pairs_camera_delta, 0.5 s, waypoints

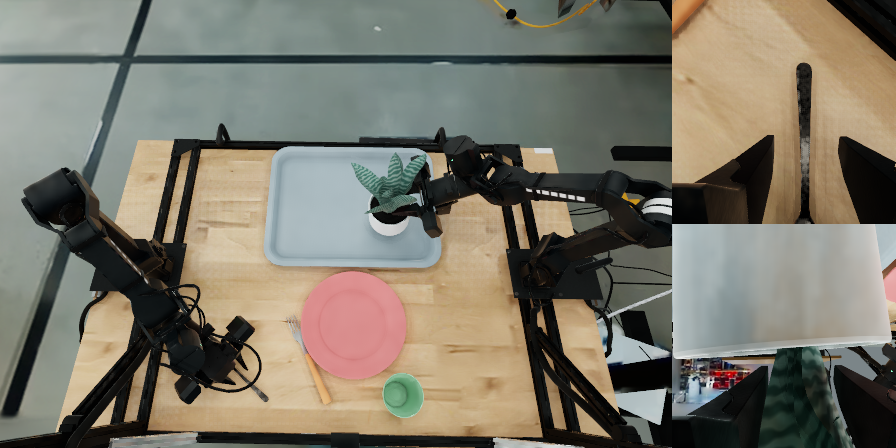R 137 -45 874, -87 27 42, 7 90 -42, 34. L -214 325 819, 51 69 51, -63 71 -32, 33. Camera 925, 0 -40 -91

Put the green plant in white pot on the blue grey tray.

R: position x=-4 y=+6 z=+42 rotation rx=+0.1 ry=+0.8 rz=+3.4 grip=-34 | L: position x=+0 y=+0 z=+0 rotation rx=+0.1 ry=-0.1 rz=+0.0 grip=-1
